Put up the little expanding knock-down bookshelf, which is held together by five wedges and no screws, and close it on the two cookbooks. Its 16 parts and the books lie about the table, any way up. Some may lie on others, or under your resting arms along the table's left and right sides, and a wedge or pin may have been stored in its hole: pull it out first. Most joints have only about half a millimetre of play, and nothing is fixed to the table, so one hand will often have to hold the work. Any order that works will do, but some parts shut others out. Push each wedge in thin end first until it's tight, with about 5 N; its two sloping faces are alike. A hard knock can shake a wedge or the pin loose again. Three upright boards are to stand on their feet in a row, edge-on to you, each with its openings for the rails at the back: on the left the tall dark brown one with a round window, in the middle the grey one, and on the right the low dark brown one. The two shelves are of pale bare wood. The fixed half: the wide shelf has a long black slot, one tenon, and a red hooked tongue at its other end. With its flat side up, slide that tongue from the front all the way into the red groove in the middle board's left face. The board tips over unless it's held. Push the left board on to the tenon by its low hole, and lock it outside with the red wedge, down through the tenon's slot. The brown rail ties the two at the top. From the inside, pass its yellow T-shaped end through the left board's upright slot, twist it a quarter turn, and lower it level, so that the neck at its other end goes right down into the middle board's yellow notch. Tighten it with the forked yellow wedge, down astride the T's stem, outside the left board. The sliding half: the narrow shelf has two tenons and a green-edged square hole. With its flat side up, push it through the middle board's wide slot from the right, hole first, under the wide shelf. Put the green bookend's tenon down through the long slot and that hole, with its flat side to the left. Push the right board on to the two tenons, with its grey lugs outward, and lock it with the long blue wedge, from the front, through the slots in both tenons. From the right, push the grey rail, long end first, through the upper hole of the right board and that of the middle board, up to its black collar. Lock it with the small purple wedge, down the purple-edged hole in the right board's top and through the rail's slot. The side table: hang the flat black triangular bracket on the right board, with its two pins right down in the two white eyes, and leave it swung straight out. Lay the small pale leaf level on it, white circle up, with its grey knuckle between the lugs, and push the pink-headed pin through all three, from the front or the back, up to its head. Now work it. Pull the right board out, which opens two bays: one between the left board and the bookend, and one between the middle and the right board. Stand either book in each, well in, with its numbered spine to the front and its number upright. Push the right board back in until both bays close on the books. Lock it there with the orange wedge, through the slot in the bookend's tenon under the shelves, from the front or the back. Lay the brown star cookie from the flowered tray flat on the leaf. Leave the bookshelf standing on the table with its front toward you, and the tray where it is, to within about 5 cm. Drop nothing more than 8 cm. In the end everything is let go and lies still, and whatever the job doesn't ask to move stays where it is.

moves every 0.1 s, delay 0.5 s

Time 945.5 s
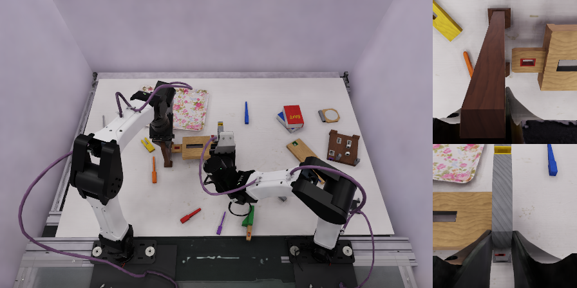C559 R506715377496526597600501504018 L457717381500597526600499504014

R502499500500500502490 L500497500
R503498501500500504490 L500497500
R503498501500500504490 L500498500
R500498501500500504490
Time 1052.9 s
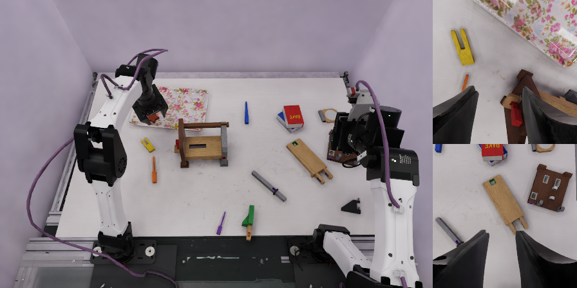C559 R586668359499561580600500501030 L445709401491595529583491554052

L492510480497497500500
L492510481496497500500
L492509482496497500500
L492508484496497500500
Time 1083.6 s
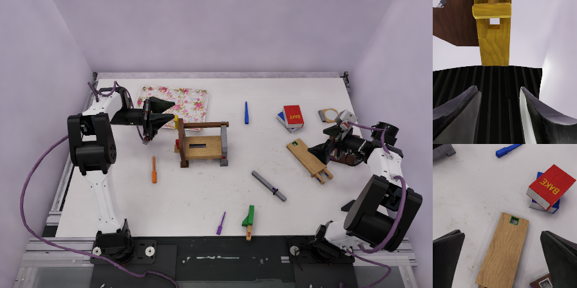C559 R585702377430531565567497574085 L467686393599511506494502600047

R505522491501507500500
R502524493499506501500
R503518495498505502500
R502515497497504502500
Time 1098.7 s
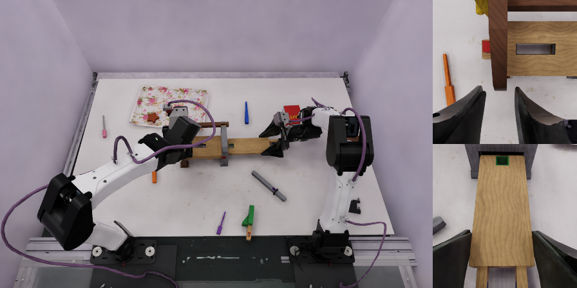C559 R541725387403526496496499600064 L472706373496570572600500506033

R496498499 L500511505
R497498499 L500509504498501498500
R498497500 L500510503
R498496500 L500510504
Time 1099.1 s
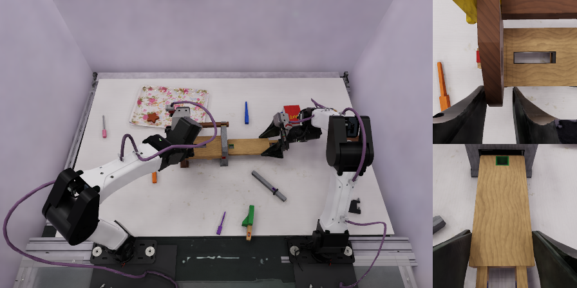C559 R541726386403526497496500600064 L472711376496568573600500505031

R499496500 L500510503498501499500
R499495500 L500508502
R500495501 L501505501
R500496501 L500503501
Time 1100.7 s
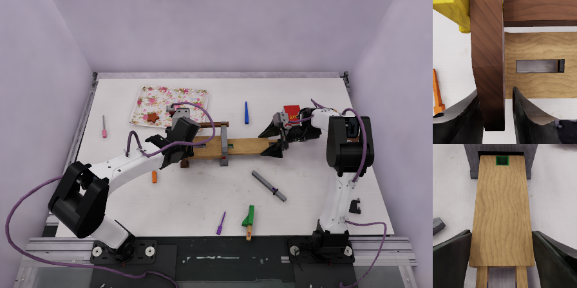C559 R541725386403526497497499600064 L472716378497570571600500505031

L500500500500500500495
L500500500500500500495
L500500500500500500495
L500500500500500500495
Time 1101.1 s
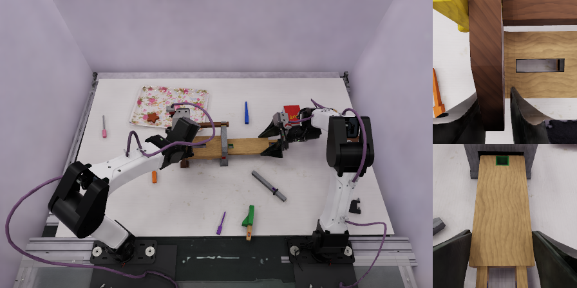C559 R541725386403526497497499600064 L472716378497570571600499504024

L500500500500500500495
L500500500500500500495
L500500500500500500495
L500500500500500500495
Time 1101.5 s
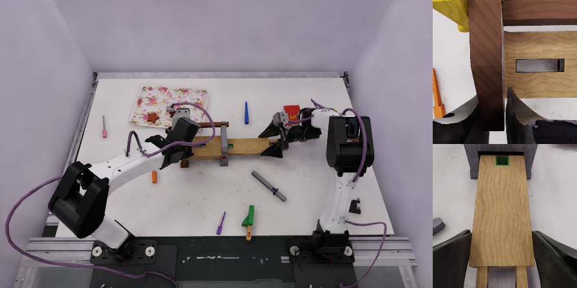C559 R541725386403526497497499600064 L472716378497570571600499504017

L500500500500500500495
L500500500500500500508
hold
hold
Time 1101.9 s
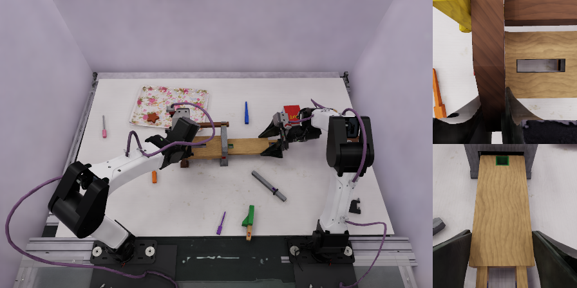C559 R540725386403526497497499600064 L472716378497570571600500504014

hold
R499500500
R498500499
R498500500
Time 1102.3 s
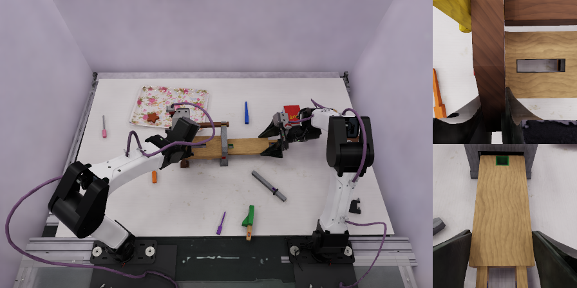C559 R540725386403526497497499600064 L472716378497570571600500504014

R497499501
R497498503
R497498503
R497498503
R496497503
R494496503
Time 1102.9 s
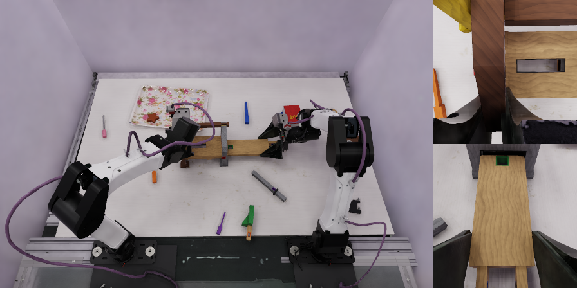C559 R540726386403526496496500600064 L472716378497570571600500504014

R492496502
R491496502
R492496503
R492496503
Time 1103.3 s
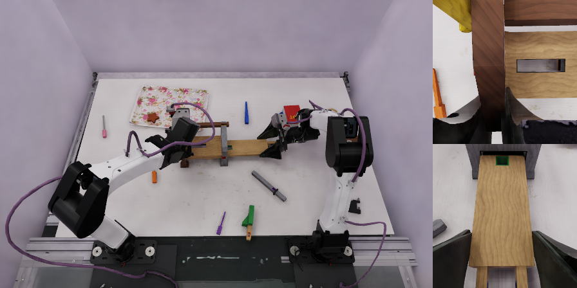C559 R539726386403526496496501600064 L472716378497570571600500504014

R492496503
R492496503502498501490
R493496503503498501490
R493496503503498501490 L502500499
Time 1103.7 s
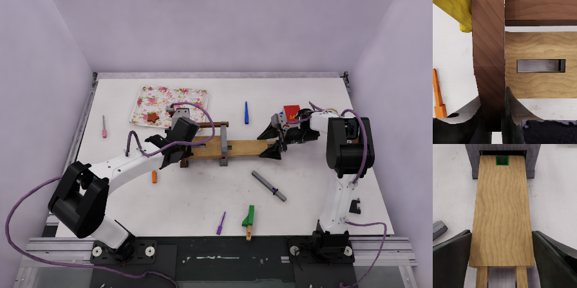C559 R539726385404526497498502600064 L471716379497570571600500505014

R494496502502498501490 L502500499
R495496502 L502500499
R496496502 L502499500
R496496503 L502499500
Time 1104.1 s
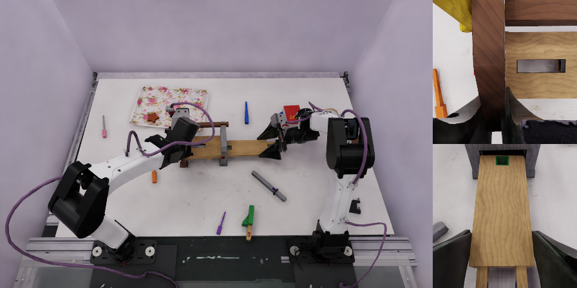C559 R539726385404527497498503600064 L471716379496570571600500505014

R496496503 L502499500
R497496502 L503499500
R498497502 L503499500
R498497502 L503499500
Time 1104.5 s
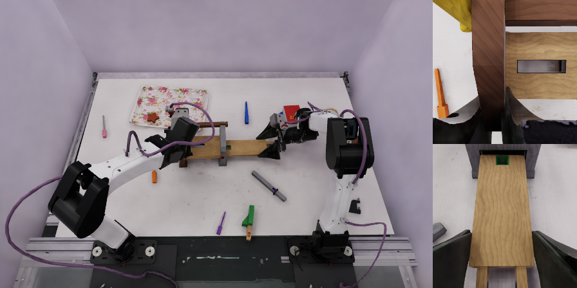C559 R538726385404527497497501600064 L471716379495570571600501506014

R498497501 L503499500
R498497501 L503499500
R498497501 L503499500
R498497501 L503500500
R499497501 L503500500
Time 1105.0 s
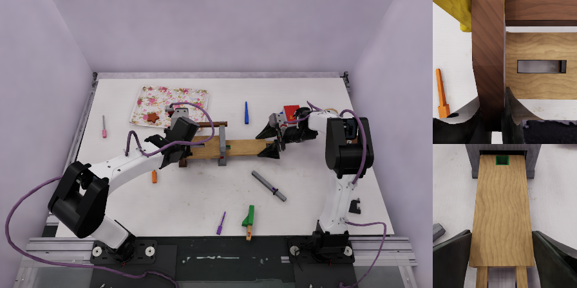C559 R538726386404527497497501600064 L470716379495570571600501506014

R499497501 L503499500
R499497501 L503499500
R499498501 L503499500
R499498501 L503499500
R499498501 L503499500
R499498501 L503500500
R499498501 L503499500
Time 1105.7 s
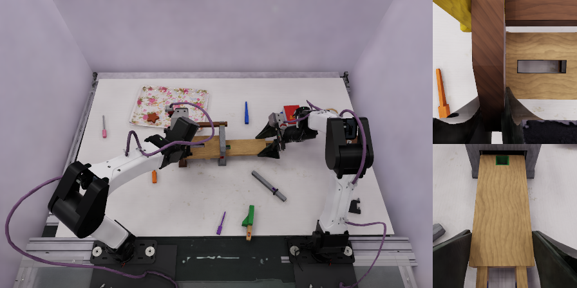C559 R538726386404528496496501600064 L470716379495570571600501506014

R499499501 L503499500
L503499500
R501500500 L503499500
R503502499500500503490 L503500500
R504500500500500503490 L503499500
R506497501500500503490 L503499500
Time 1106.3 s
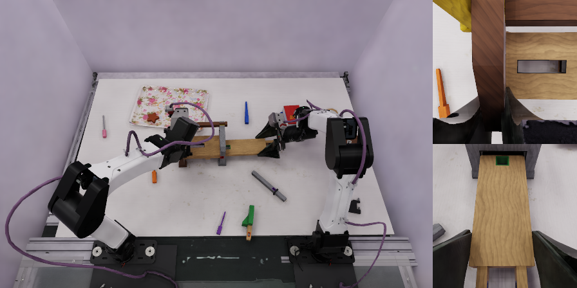C559 R538726386404528496496500600064 L470716379495570571600501506014

R506496501 L502499500
R505496500 L502499500
R505497499 L502499500
R505498499
R505498499
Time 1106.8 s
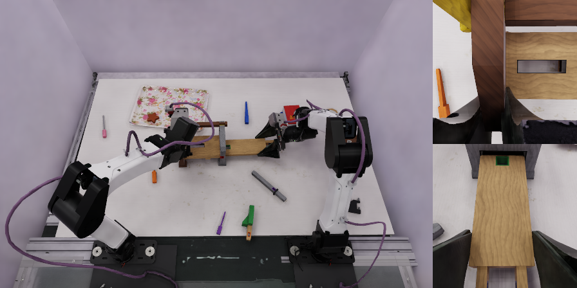C559 R538726386404527496496500600064 L470716379495570571600501506014

R505498499
R505498499
R505500498
R504502498
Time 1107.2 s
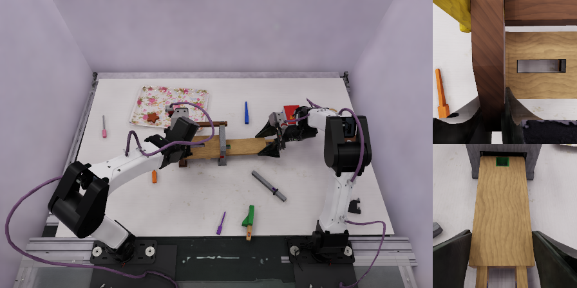C559 R538726387404527495494499600064 L470716379495570571600501506014

R503502498
R502502499 L498499501
R502502499 L497499501
R502502499 L497499501
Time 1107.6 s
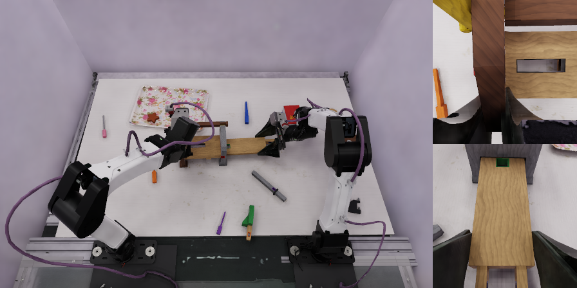C559 R538725387403525495495499600064 L471716379496570571600500505014

R502502499 L497499501
R502502499 L497500501
R501502499 L497500501
R501502499 L497500501
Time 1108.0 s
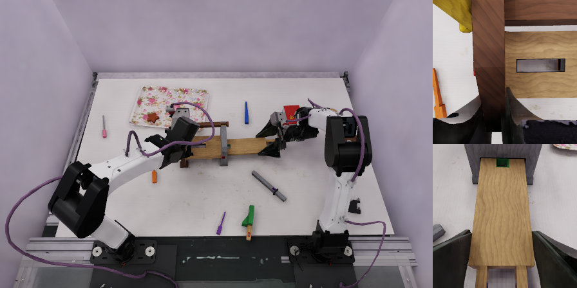C559 R538725386403524495495500600064 L472716378497571571600499504014

R501502499 L497499501
R501502499 L497500501
R501502499 L497500501
R501502499 L497500501
L497500501
L497500501
L497499501
L497500501
L497500501
L498500501
L498500501
L498500501
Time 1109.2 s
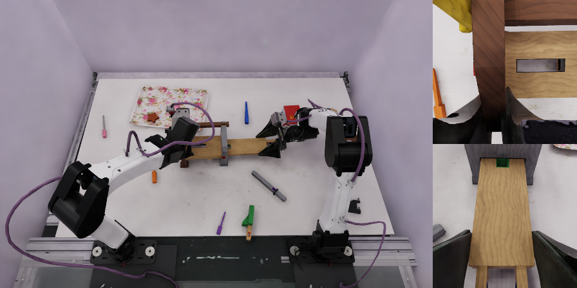C559 R538725386403524495495500600064 L472716378497571571600499504014

L498500501
L498500501
L498500501
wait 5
R495500503501500500490
R489499505
R485498505
R483497505
R480497504503500501490
R478497503 L502500499
R476497503 L503501499
R477496504 L503501499
R481497503 L502500499
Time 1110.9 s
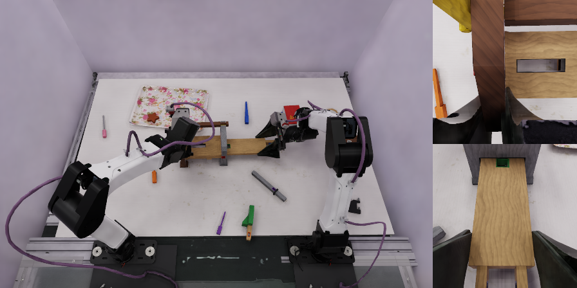C559 R537725386403524497497502600064 L471716379496570571600500505014

R484497502501499501490 L502500499
R487497502
R487497501
R488497500
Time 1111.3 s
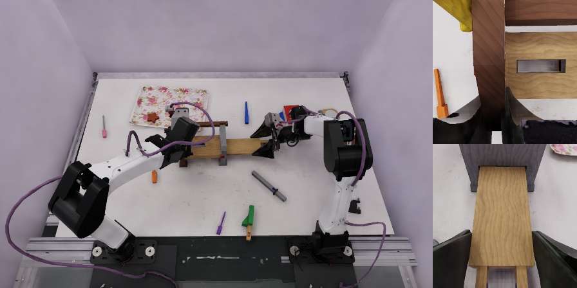C559 R532725386403523497497500600064 L471716379496570571600501506014

R486498499
R486497499
R488498500
R492499501501499499490
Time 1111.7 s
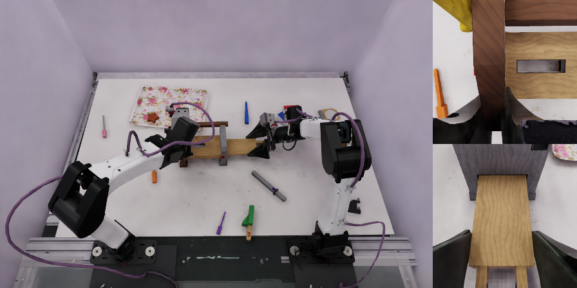C559 R529725386403523497497501600064 L471716379496570571600501505014

R496499501
R496499501
R496499501
R496499501
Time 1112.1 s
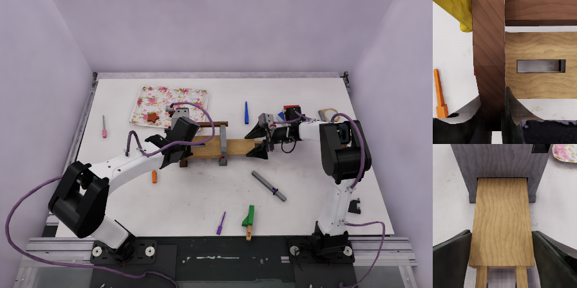C559 R527726386403523497497501600064 L471716379496570571600501505014

R496499501
R496499501
R497499501
R498499501
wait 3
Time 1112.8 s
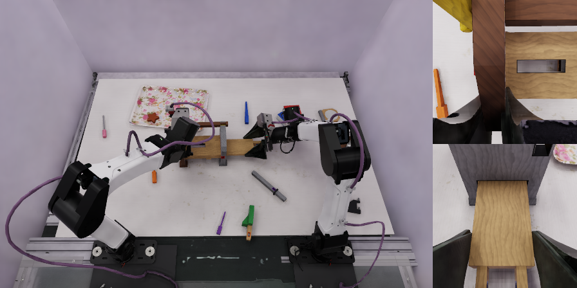C559 R526726385403523497497501600064 L471716379496570571600501505014

hold
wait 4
R494498503
R489496504501500501490
R488496504
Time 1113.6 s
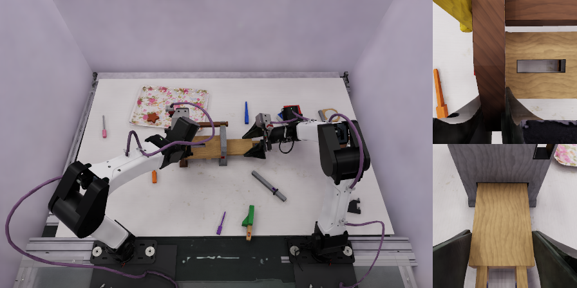C559 R525725386403523496496500600064 L471716379496570571600501505014

R487497502
R487497501
R489498500502499502490
R489498500503499502490
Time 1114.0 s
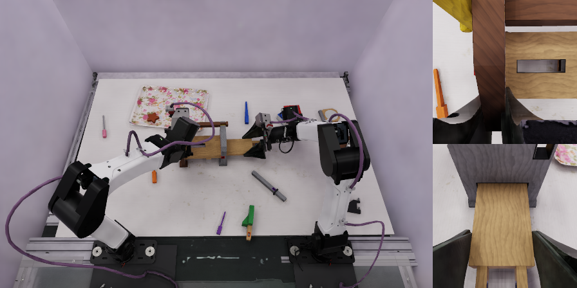C559 R525725386403524496496501600064 L471716379496570571600500505014

R490498499502499502490
R490498498502499502490
R492499498502499502490
R496499499502500502490
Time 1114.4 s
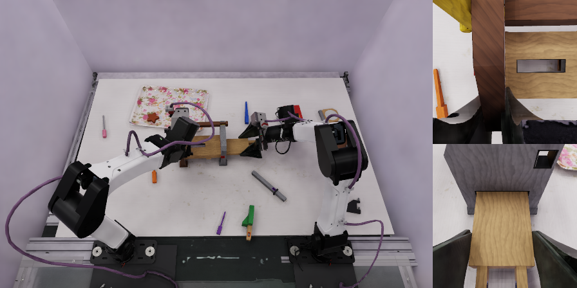C559 R521725386403524496496502600064 L471716379496570571600500505014

R499500500
hold
hold
hold
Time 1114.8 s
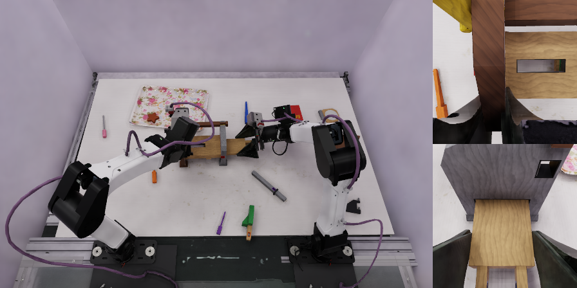C559 R518725385403525495496502600064 L471716379496570571600500505014

hold
hold
hold
hold
